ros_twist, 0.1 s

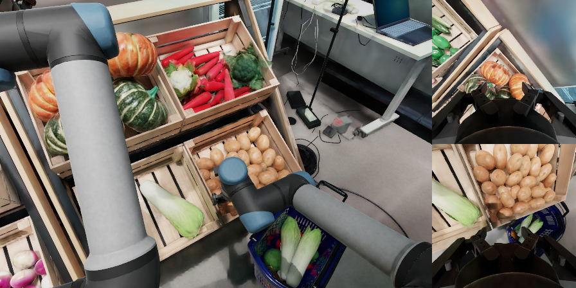R 435 122 640, 28 -4 -96, 28 -95 12, 84. L 458 608 1201, 65 36 -67, 76 -30 57, 85. Camera -70 142 1459, 69 6 -73, 8 -100 0

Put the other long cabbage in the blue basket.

right_twist: {linear: {x: 0.160, y: 0.437, z: -0.034}, angular: {x: 0.08, y: -0.19, z: 0.98}}
right_gripper: {position: 0.084}
left_twist: {linear: {x: 0.000, y: 0.000, z: 0.000}, angular: {x: 0.00, y: 0.00, z: 0.00}}
left_gripper: {position: 0.085}
